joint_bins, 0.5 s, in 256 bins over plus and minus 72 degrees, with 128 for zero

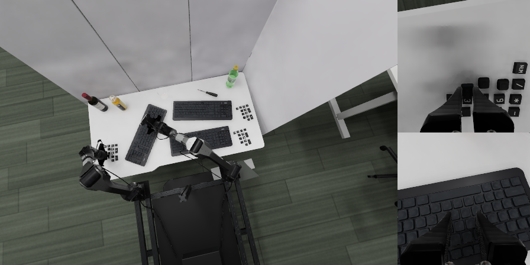R joints 49 146 -120 -4 32 5, 422 169 52, 42 47 -77, 74 -67 0, 30. L joints 34 108 -59 0 46 -49, 253 495 31, -4 0 -100, 100 -7 -4, 14. Camera 49 -102 1230, 20 -4 -98, -19 -98 0

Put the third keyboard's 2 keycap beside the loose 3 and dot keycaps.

128 128 128 128 128 128 82 128 128 128 128 128 128 22
